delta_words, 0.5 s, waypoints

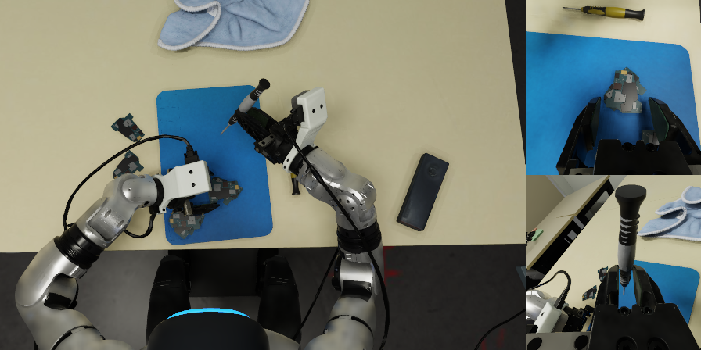R 34 688 226, -69 28 67, 70 48 53, 14. L -20 827 123, 74 65 14, 20 -2 -98, 54. Camera 855, 9 98 18, 100 -9 0

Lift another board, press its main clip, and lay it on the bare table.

R tipaway 0 close 14 L right 1 down 13 tipaway 1 close 5
